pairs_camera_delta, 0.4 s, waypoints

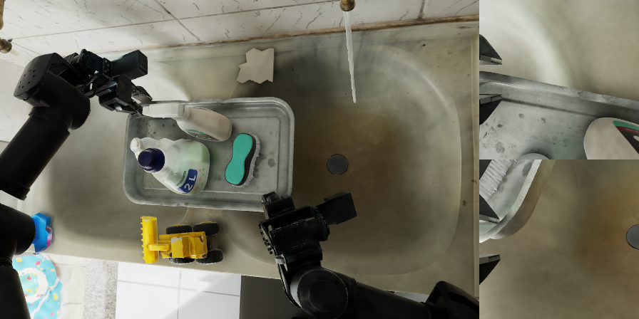R 68 106 849, -13 -9 99, 29 95 12, 33. L -238 -134 972, 48 26 84, 8 94 -34, 33. Camera 1077, -32 -10 -94

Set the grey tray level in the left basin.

R: position x=+9 y=+0 z=-51 rotation rx=+0.9 ry=+0.3 rz=-3.7 grip=+1 | L: position x=-19 y=+3 z=-47 rotation rx=-1.5 ry=-0.6 rz=-4.5 grip=+1
